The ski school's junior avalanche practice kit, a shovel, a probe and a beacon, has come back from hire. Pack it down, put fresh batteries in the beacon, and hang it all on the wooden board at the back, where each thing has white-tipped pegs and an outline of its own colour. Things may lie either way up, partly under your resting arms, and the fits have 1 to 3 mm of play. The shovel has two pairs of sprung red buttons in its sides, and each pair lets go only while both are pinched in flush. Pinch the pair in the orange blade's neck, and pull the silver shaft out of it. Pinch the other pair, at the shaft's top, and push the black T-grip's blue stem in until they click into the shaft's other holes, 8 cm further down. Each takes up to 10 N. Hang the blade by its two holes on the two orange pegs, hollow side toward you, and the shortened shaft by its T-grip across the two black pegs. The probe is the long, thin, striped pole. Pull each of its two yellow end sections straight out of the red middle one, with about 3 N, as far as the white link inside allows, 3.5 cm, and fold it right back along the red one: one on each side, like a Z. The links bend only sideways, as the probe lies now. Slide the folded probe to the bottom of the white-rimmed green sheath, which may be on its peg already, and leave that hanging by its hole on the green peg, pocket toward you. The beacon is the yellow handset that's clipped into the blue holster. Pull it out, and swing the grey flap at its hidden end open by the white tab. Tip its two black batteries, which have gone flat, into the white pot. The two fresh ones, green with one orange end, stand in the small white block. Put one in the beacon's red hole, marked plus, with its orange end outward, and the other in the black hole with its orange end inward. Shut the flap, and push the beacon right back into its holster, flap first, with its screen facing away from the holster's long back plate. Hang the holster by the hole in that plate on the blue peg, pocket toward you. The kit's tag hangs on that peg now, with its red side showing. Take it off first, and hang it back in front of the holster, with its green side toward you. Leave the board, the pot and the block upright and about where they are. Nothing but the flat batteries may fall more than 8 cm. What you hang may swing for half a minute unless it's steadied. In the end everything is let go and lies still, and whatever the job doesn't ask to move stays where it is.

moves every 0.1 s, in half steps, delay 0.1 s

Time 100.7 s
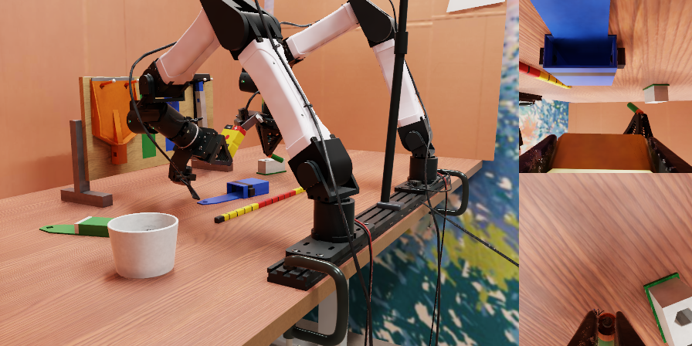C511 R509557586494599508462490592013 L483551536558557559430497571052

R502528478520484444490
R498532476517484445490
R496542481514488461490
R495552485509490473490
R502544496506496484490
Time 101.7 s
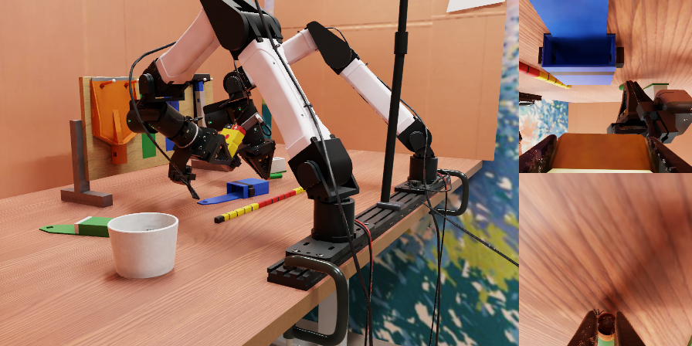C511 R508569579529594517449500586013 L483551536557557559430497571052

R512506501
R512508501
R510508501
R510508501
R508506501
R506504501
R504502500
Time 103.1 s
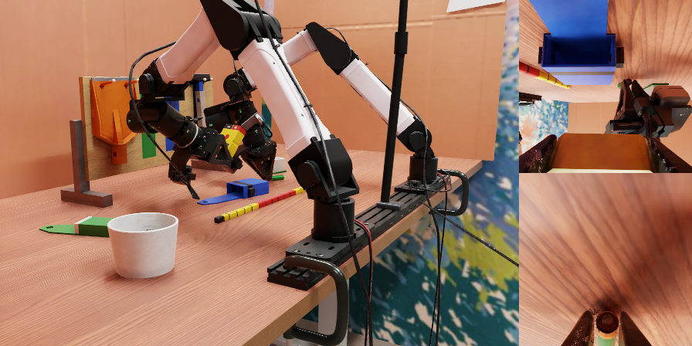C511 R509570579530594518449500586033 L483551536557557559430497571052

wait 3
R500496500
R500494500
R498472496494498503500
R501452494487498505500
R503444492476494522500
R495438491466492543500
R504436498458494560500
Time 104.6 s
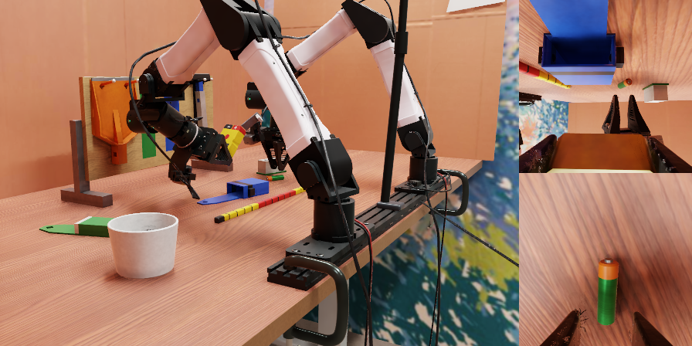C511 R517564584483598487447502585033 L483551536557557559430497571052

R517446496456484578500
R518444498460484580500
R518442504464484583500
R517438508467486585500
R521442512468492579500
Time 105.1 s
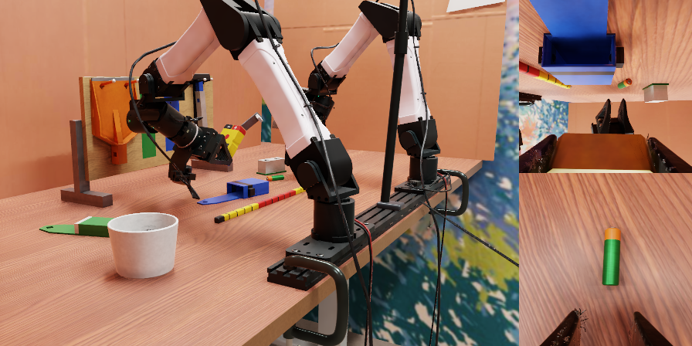C511 R526562589446576465447501585033 L483551536557557559430497571052

R524452516467498573500
R510480505469502553500
R493500493472504537500
R476502484484500523500
R470502481492498515500
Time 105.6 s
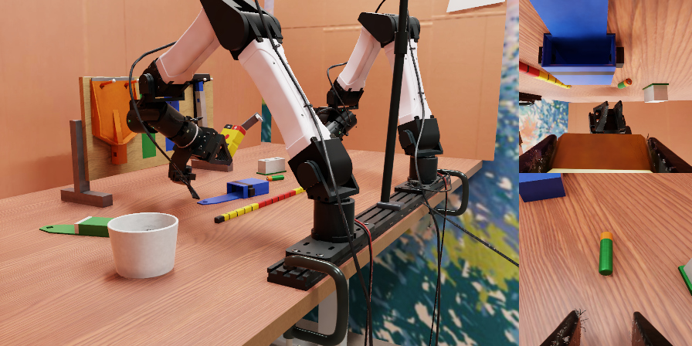C511 R529563592427553457450500586033 L483551536557557559430497571052

R476494482495498510500
R484490482491500507500
R491486489491500505500
R491484493491500507500
R491482493493500507500
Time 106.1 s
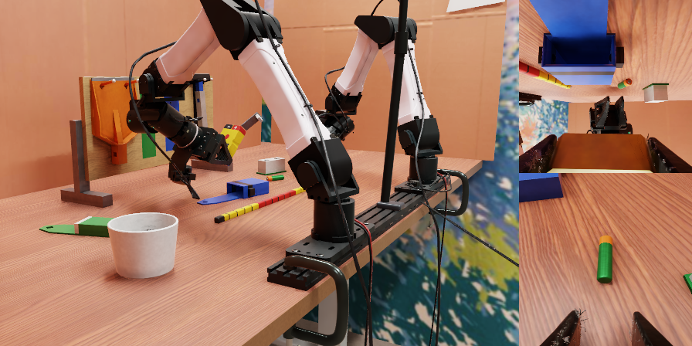C511 R527564590427553457449499586033 L483551536557557559430497571052

R491482493493500507500
R493484493493500505500
R494488497495500506500
R496490500
R498494502
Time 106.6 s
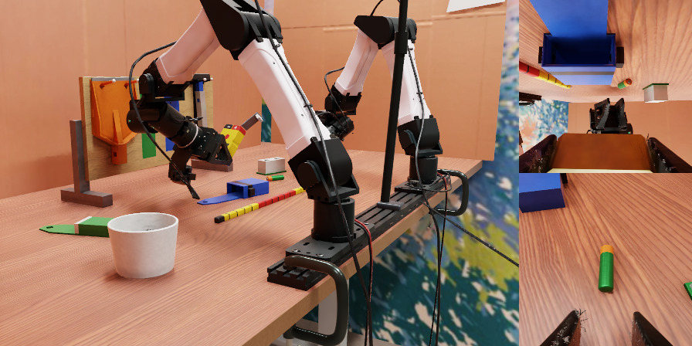C511 R526563589425549456449500586033 L483551536557557559430497571052

R498496502
hold
hold
R492506497496504496500
R485514492491508491500
R474528481491510491500
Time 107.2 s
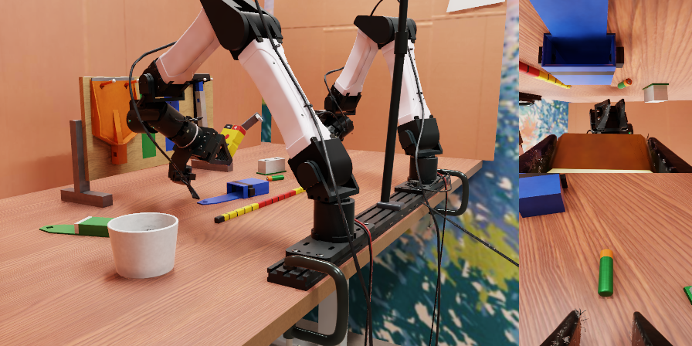C511 R524562589424549456450500586033 L483551536557557559430497571052

R469540469491510491500
R475542465491506491500
R481538470493504489500
R490534479495502491500
R495530485499502492500
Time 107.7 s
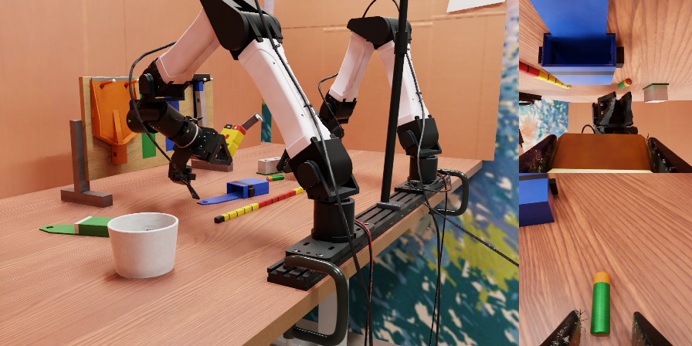C511 R517566585423547456450499587033 L483551536557557559430497571052

R503526490501502494500
R505522494501502494500
R506522497501502494500
R506520499501502494500
R508520499501502494500
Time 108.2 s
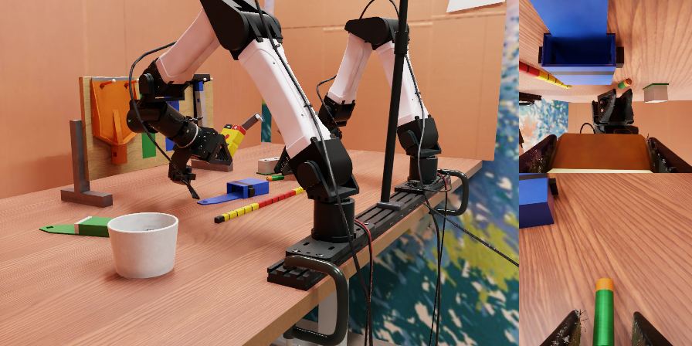C511 R516567584423547456450499587033 L483551536557557559430497571052

R508520497501500494500
R506516499501500494467
R504510500502500496467
R502504500502500498488
R502504500502500498488
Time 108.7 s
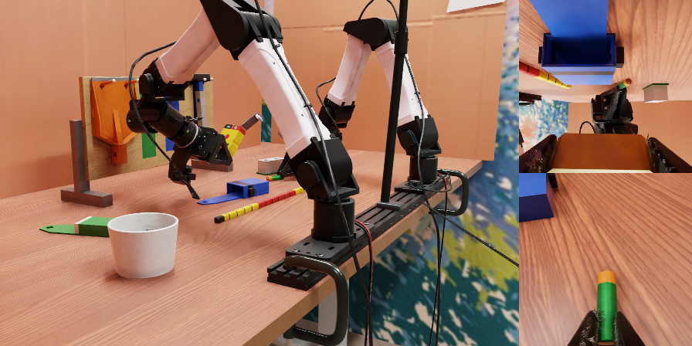C511 R517569583424548456450500587013 L483551536557557559430497571052

R502504500502500498488
R502504500
R502504500
R502504500
R502504500
R502504500
R502504500
R502504498
hold
R502490500 L504504519502500502490
R504476500500502496490 L508510539502498504490
R501448506507504491490 L512518578511502513490
R499424514515506487490 L522528603514504517490
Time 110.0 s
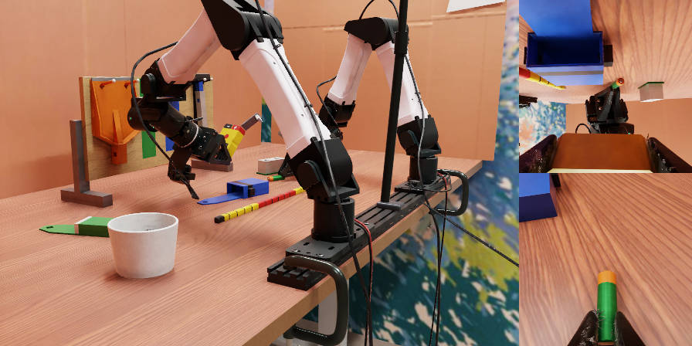C511 R519568582427552456451504587013 L483551542554557562430489571052

R484400521534506479490 L521532591513506515490
R469382527551506475490 L516540564505506511490
R453366528563504472490 L505548531
R451360525565504470490 L493552509494498499490
R452358519565504468490 L492546501492498499490
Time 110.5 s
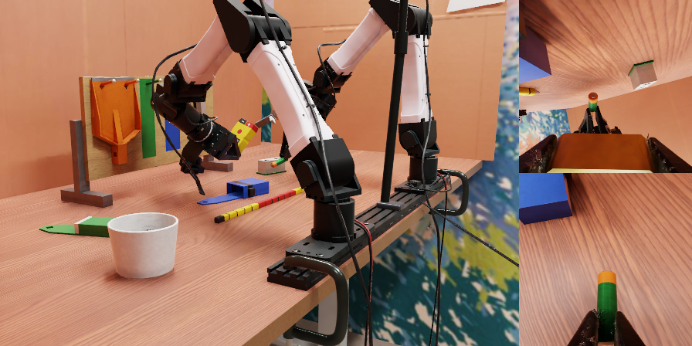C511 R518552579446579471447495585013 L487550556553555565437474573052

R452356517565506470490 L494544499492498499490
R448352513565504476490 L494544497492498497490
R447350507562504480490 L494544497492498497490
R444374494550502485490 L496538500492498499490
R443402484537502488490 L496524498
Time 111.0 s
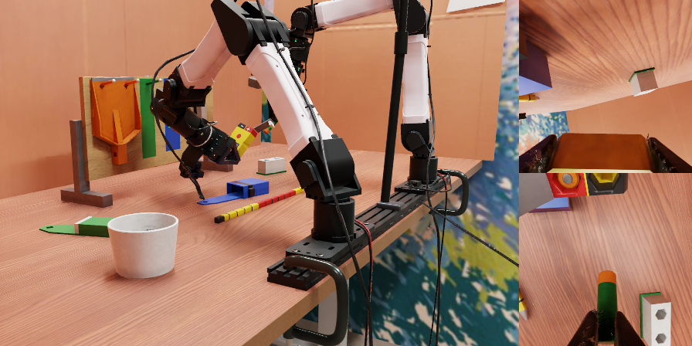C511 R510527574471596502437479575013 L487554556553556564436477573052

R448450477519504496490 L496508500
R447480471508504505490
R461498472499504508490
R462496476495502512490
R471486487495502514490
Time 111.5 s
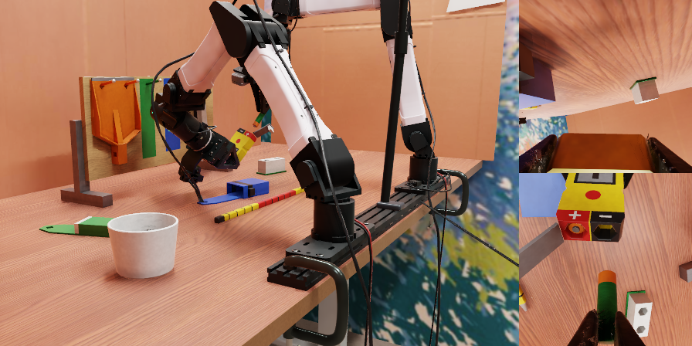C511 R504526568477597510433477571013 L487555556552557564436477573052

R481486492495504510490
R485488492493504507490
R487488493493502507490
R486488495495502508490
R486486495495502508490
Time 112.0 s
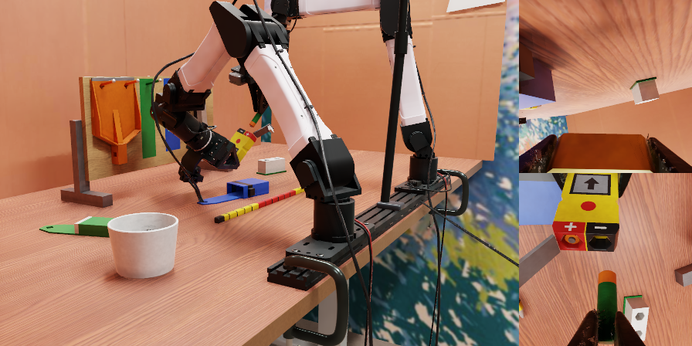C511 R503526568476597510434476571013 L487555556552557564436477573052

R486486495495502508490
R488488495495502506490
R488488495495500506490
R490488497497500506490
R494492497
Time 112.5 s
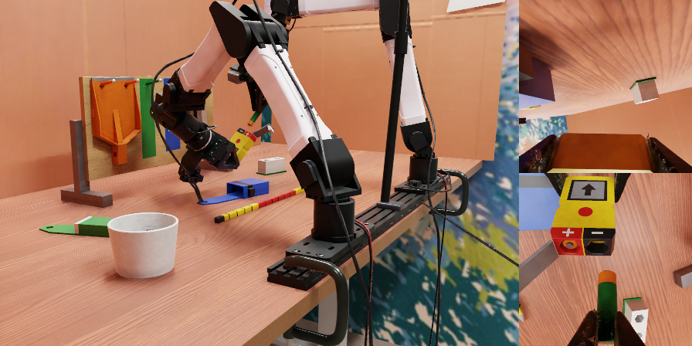C511 R502525568474596509435476572013 L486555556552557564436477573052

R498496498
R500496500
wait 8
R498502496498500502490
R497506490
R497514486496500502490
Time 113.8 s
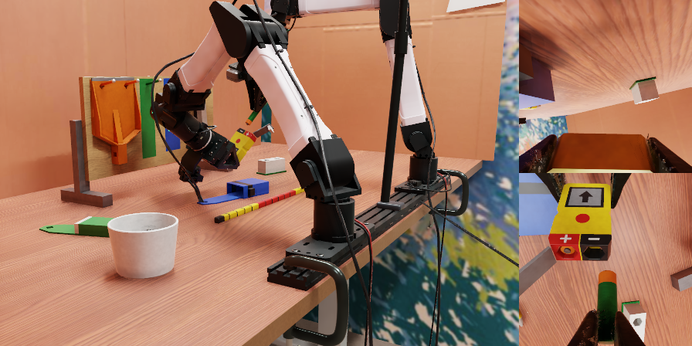C511 R500525567472596508436475572013 L486555556552557564436477573052

R502522480
R506530480
R512534481497500494490
R512530485497500494490
R513526487497500494490
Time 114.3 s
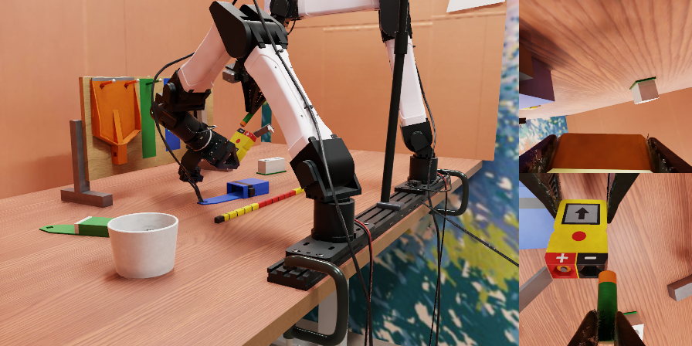C511 R498526565469595507436474572013 L486555556552557564436477573052

R515522489499500494490
R515522491499500494490
R517520492499500494490
R517518494499500494490
R517518494499500494490
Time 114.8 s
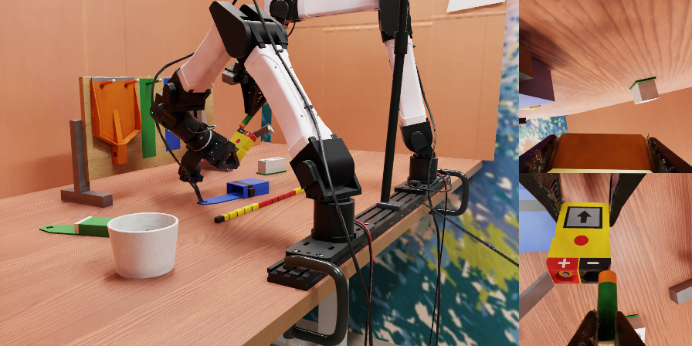C511 R498528565470595507436474572013 L486556556552557564436477573052

R513512495
R509506495
R504502496
hold
R502496500
